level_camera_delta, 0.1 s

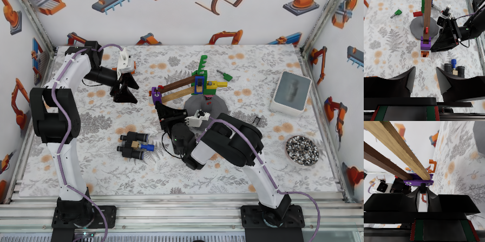R -73 852 552, -24 1 97, 5 100 0, 16. L -161 811 584, 88 48 0, 4 -8 -100, 59. Camera 948, 1 87 50, 100 -1 0

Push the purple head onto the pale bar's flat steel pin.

R500500500500500500484 L508500504512505501501
